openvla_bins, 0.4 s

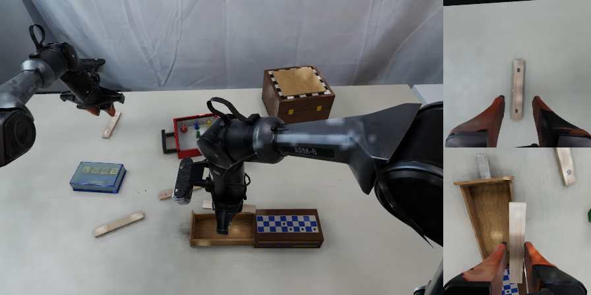R 16 117 598, 6 58 81, 14 -81 57, 17. L -326 -103 819, 7 39 92, 99 5 -9, 34. Camera 592, -3 -68 -73

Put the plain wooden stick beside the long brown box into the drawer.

124 136 127 131 119 118 0 128 128 128 128 128 128 87
